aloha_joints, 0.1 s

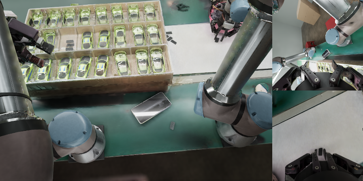R joints 66 -78 124 -137 -90 4, 473 -371 31, 0 0 -100, 47 88 0, 27. L joints 110 -118 110 -44 -129 51, 143 320 378, -23 -75 -62, 18 59 -79, 87. Camera -196 112 788, 47 -3 -88, -9 -100 -1
[1.915, -2.064, 1.911, -0.764, -2.246, 0.893, 0.99, 1.152, -1.353, 2.172, -2.383, -1.568, 0.078, 0.31]

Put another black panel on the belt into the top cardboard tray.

[1.915, -2.064, 1.911, -0.764, -2.246, 0.893, 0.99, 1.156, -1.330, 2.182, -2.417, -1.568, 0.082, 0.31]
